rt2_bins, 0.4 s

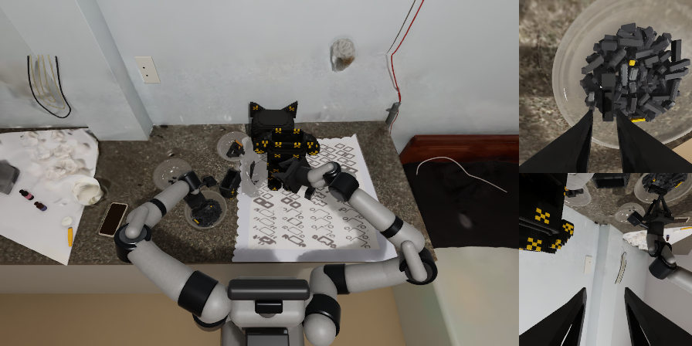R 388 -48 364, 54 69 -48, -82 56 -12, 40. L 414 280 73, 0 0 -100, -77 -63 0, 26. Camera -121 22 1140, 54 -1 -84, -1 -100 0

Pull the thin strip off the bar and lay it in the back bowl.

0 128 128 128 128 128 128 141 125 127 114 128 128 129 189
